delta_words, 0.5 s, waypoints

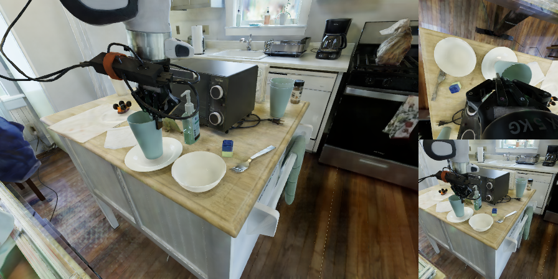R -145 225 434, -12 99 4, -92 -13 38, 4. Camera 350, -2 54 84, 100 4 0

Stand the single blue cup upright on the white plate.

R right 4 down 6 away 3 ccw 1 close 4
